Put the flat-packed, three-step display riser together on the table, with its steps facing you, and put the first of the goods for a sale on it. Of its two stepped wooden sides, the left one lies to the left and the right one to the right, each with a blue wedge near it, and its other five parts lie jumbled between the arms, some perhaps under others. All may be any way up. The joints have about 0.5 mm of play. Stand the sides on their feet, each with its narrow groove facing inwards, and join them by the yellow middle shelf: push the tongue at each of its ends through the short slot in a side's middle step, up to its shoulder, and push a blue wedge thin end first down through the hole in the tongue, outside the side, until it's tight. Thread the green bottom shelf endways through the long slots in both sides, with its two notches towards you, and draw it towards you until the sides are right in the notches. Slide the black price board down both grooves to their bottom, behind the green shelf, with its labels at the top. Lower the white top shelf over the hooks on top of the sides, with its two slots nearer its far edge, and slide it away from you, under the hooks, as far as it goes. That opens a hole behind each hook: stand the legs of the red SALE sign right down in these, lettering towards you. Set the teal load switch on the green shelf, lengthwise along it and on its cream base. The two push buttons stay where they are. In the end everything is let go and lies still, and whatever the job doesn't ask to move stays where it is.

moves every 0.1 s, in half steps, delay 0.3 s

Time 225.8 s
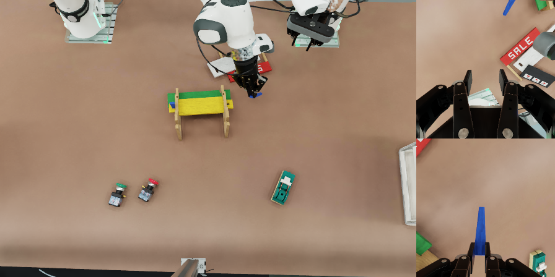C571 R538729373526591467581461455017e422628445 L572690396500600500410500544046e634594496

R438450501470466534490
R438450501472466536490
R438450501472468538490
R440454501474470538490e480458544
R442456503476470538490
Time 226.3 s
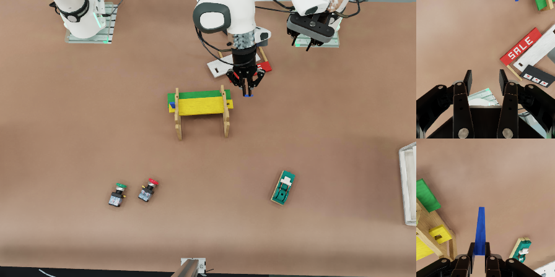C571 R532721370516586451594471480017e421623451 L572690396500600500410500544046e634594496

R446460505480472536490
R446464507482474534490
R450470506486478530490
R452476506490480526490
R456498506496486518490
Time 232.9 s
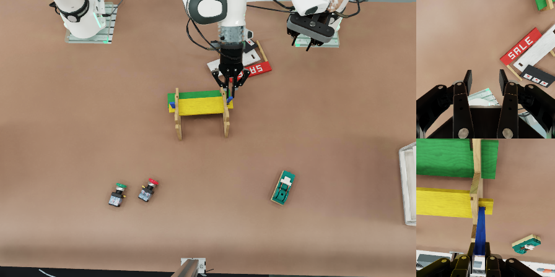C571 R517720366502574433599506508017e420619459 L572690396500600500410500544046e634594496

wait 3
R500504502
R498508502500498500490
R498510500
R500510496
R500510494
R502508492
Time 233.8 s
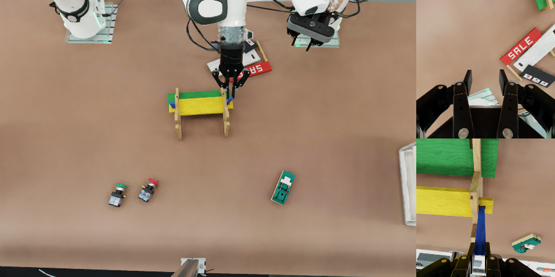C571 R517720366501573432599506508017e420619459 L572690396500600500410500544046e634594496

R504506490
R504504490
R506504492498498498490
R504506494494498498490
R504506502484498498490
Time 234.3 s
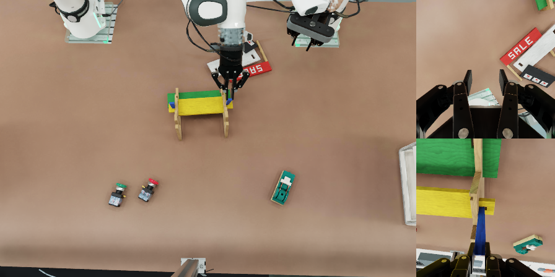C571 R516721365501573432599507508017e421620459 L572690396500600500410500544046e634594496

R502508510476498496490
R500512520470498496490
R494516530468498496490
R490522532470500498490
R484524532476500498490
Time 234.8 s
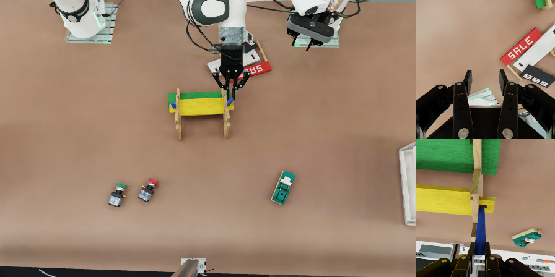C571 R517721365501568427599507508017e422621461 L572690396500600500410500544046e634594496

R484522524484500500490
R482522516492500500490
R482524512496500500490
R482526508504500502490
R482526504510500502490
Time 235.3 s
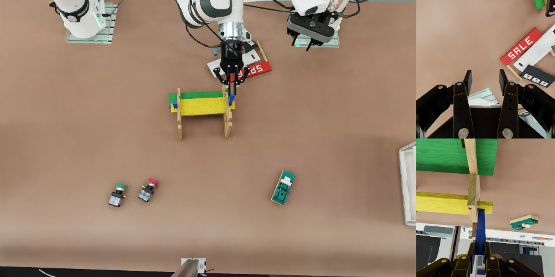C571 R518722369503551414600506507017e426625472 L572690396500600500410500544046e634594496

R484528502514500502490
R484532500516500502490
R484532500516500502490
R484532500516500502490
R484532500516500502490
R484532500516500502490
R484532500516500502490
R484530502514500502490
R482530502514502504490
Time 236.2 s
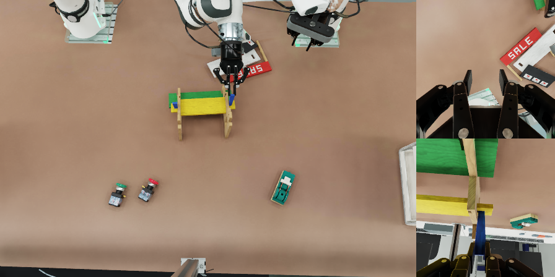C571 R518723370504548412600506507017e427627473 L572690396500600500410500544046e634594496

R484524506512502504490
R488514508510502504490
R494504510506500502490
R496498510
R498496510
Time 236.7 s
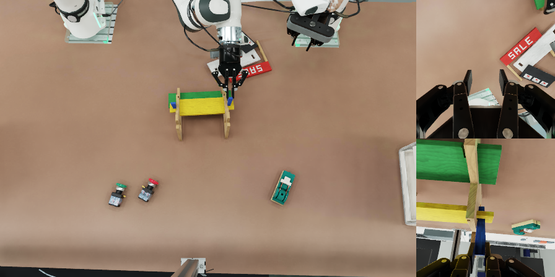C571 R517726368503552415600506507017e427627471 L572690396500600500410500544046e634594496

R496496508
R496496506
R496496504
R496496502
R498496500
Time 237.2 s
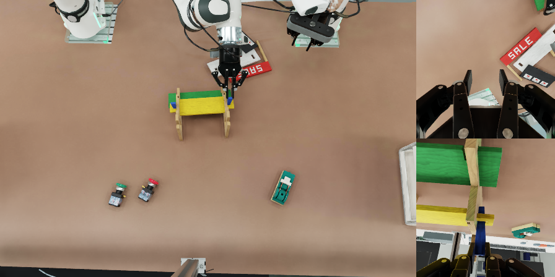C571 R517727369503554416600506508017e427627471 L572690396500600500410500544046e634594496

hold
hold
hold
R500498498498500500516
R500498498498500500516
R500498498498500500516
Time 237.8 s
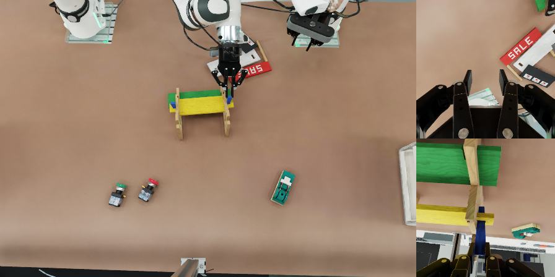C571 R516727370503555416600506508017e426626471 L572690396500600500410500544046e634594496

R500498498498500500506
hold
R498498496
R498498496
R498498496
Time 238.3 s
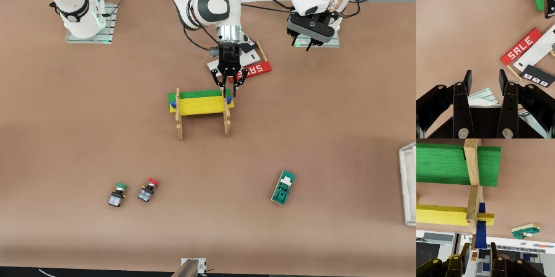C571 R516727370503555416600506508033e426626471 L572690396500600500410500544046e634594496

hold
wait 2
R498484520 L500522480496506506500
R496470540500502498500 L500546460494514514500
R493456560 L501568444492522520500
R491460554 L504564456496518516500
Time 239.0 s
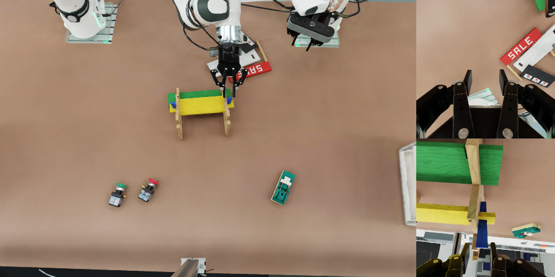C571 R516726370503554416600506508032e426625471 L572690396500600500410500544046e634594495

R472462532506508488500 L502570458496520518500
R454468506508512480500 L494570456494522520500
R440470489510516472500 L490574448492526524500
R454480488508512478500 L492558464494520520500
R450476486510512472500 L486564468494522520540
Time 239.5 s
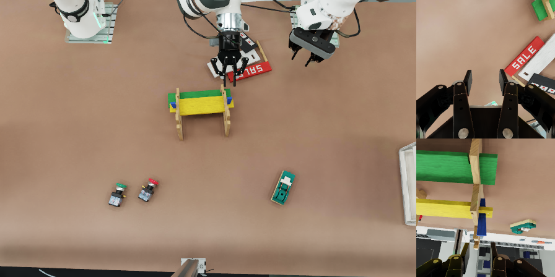C571 R515720377503554416600505506032e423620475 L573700386491600496415495553046e633592489

R446472485510514468500 L474568470490528522540
R450470484510512468500 L472564474490528522540
R440466481512514466500 L468576474488530522530
R436462481512516462500 L466580474486530524517
R444466485510514466500 L470570476486526520505
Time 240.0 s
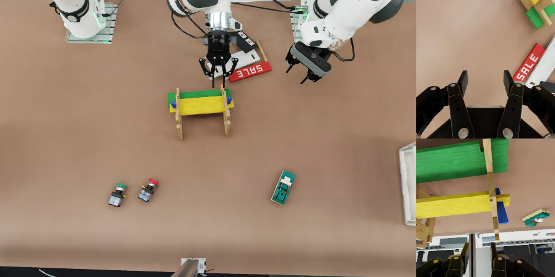C571 R505716373502557418599490495032e416613474 L571711378477597493425487565065e631590477

R442466487512514464500 L464574484486528518500
R444468489516516464500 L454572490484530518500
R454472490514514466500 L454560490484528516500
R456478492518512466500 L450562492482528514500
R460484496522512466500 L446564493480530514500
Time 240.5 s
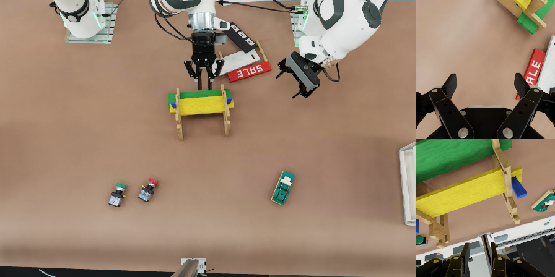C571 R493711368504562421595473483032e407605470 L563724375461592492440481578089e624590463

R468488498520510470500 L450558492482526514500
R468488496522510470500 L446560501482528514500
R468488494524512468500 L440558505482528516500
R470488492524512468500 L438556509482526516500
R468488492524514468500 L432554517482526514500
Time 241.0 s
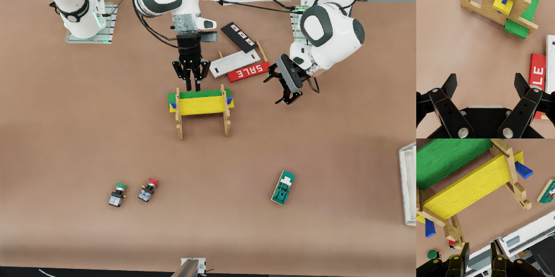C571 R484710367508569428587460471032e398599466 L552734376449586491457484589089e610592454

R468488494526514468500 L428554523482526514500
R470488496526514468500 L424552529480526514500
R480486496520512474500 L444540523484518512500
R478486494520512474500 L446542523484518512500
R478484494520512472500 L442540525484520512500
